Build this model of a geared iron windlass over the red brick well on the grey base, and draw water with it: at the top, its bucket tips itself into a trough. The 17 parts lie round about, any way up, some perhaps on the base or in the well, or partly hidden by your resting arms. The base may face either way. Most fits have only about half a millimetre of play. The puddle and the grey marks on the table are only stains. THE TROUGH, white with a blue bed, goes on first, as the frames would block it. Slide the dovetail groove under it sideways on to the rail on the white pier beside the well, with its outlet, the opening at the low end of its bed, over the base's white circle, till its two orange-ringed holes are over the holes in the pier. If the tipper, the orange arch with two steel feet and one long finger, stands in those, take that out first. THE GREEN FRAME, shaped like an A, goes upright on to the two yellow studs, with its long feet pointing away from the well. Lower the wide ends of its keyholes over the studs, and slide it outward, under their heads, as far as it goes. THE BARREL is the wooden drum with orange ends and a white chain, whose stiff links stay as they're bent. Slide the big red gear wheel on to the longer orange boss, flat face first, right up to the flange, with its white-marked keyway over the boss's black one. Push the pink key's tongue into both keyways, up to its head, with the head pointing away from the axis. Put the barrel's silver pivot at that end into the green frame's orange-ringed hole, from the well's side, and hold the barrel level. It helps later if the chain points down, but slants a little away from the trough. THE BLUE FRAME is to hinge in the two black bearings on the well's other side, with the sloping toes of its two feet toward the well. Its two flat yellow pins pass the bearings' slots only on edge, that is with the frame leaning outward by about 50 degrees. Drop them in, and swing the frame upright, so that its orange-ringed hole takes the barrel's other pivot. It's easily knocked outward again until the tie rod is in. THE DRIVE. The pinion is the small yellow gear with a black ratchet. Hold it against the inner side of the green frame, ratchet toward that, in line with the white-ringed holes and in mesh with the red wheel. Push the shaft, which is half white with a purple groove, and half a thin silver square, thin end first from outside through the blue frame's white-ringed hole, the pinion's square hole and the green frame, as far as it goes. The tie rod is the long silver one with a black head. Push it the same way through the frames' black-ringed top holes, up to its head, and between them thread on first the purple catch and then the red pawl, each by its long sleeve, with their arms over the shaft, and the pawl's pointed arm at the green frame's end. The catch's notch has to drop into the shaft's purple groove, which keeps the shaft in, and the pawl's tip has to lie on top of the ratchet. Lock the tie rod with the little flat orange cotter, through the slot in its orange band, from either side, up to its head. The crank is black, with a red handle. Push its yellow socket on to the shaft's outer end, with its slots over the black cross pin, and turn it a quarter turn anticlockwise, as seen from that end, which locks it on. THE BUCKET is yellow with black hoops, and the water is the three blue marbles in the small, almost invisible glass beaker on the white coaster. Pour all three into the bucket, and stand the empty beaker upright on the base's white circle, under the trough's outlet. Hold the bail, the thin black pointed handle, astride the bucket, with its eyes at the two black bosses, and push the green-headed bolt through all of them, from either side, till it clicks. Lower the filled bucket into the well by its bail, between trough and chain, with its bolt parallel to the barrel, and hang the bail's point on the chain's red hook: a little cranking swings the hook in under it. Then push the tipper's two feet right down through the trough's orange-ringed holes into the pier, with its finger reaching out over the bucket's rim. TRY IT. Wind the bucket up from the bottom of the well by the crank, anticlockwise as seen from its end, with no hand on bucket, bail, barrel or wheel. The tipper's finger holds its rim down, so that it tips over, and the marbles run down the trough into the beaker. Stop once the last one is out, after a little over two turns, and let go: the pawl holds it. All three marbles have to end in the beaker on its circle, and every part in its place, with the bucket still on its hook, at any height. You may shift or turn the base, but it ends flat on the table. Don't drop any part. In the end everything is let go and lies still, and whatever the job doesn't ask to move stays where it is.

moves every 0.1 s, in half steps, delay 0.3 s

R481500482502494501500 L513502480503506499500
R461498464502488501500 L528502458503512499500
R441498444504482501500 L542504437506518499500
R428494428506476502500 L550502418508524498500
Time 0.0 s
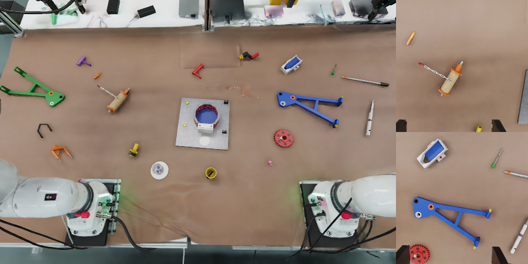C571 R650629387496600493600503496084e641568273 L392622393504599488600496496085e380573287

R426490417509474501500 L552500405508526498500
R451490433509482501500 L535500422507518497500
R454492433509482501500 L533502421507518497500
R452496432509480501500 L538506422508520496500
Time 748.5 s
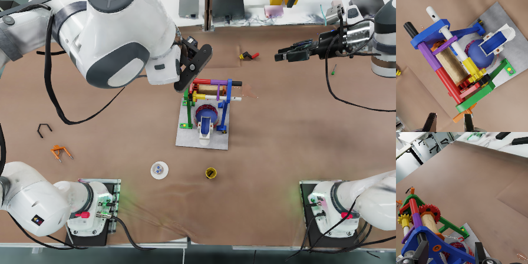C571 R564638365418553521549547574051e647566242 L489627341521593531438537430030e381564245

R516536580453530505500 L521544494473458472500
R518540582453530505500 L517548497475462476500
R515542582453530502500 L513548494478466478500
R515544582453530502500 L511550495480468479500
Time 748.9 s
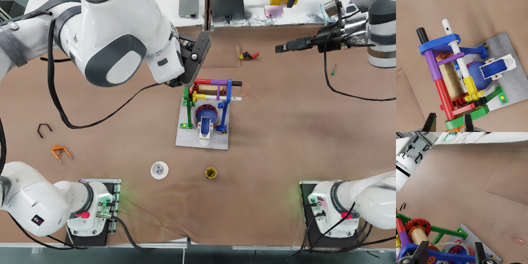C571 R567641372420555523557561555051e644565248 L491630339528593523457534416030e381564246

R515546582455530503500 L512554493481470482500
R513546578456528504500 L507570493484474484500
R512546575459526504500 L507586493484476487500
R510542564464520503500 L507582493488482489500
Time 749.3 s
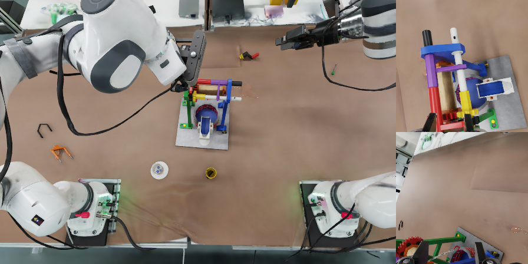C571 R570646382423560524564573525051e641565256 L494637338537591518478527406030e381564246

R509542566463522504500 L508560496492488494500
R509546569459524504500 L510534499494492498500
R512550573456526504500 L511516502496496499500
R512556575455528503500 L512508503
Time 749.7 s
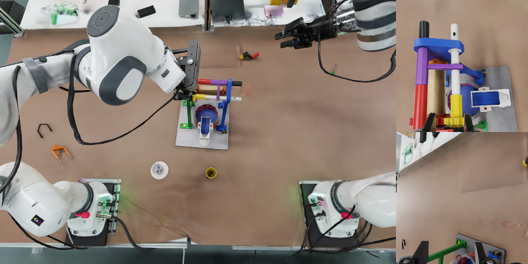C571 R573650390426563524565576501051e638566265 L493647336542589516489523403030e381564246

R513560578453528505500 L512508503
R511564580453528505500 L512508503
R511566580453528505500 L513508502
R510568579452528504500 L512508503
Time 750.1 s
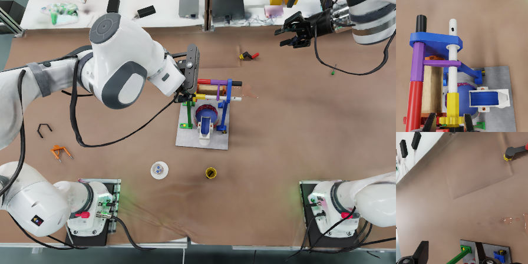C571 R575655397428566523561575475051e635568272 L493649336542589516491522403030e381564246

R510570579452528504500 L512506503
R508570578453530502500 L511502505
R508574578453530502500 L511500505
R507576577453528502500 L511500505
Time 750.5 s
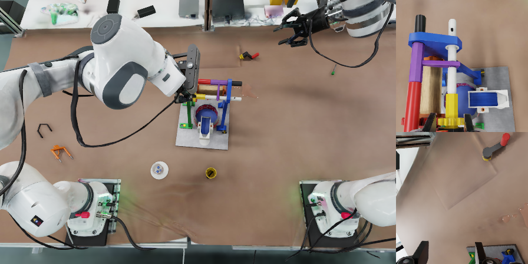C571 R577661406430569520552568448051e632572283 L493650336542589516491521403030e381564247

R507580577453528505500 L510500507
R507582577455528503500 L508500506
R507588577455528503500 L508500506
R505592575453528502500 L507500504
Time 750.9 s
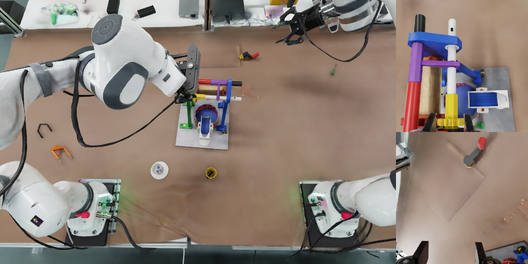C571 R578669415432572517539554425051e630577293 L494650336542589516492521403030e382564247

R503598574453528502500 L508500503
R500602575453528502500 L508500503
R497608570455526503500 L507500504
R493612568457524503500 L507500504
